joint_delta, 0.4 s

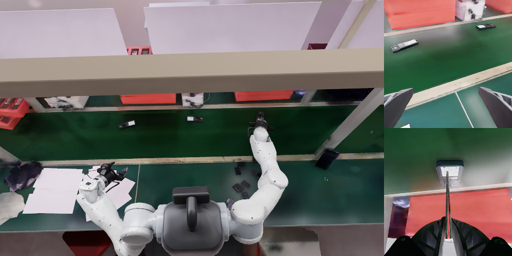R joints -37 -50 30 -44 -104 -8 19, 692 -465 111, 83 -32 -45, 35 94 -1, 6. L joints 100 -74 -141 -114 17 38 -83, 359 405 174, 77 -32 -56, -37 -93 1, 80. Camera -172 -14 1354, 55 1 -84, -2 -100 -2

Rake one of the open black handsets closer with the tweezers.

R515473493546492508483494
